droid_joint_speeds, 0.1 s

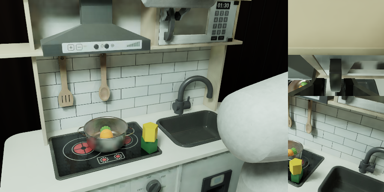R joints 0 -52 -1 -159 0 140 44, 381 -5 346, 55 0 -83, 0 -100 0, 26. Camera -196 347 397, 83 -40 -39, -42 -91 4

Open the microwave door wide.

[0.00, 0.00, 0.01, 0.00, 0.00, 0.01, 0.01, 0.68]
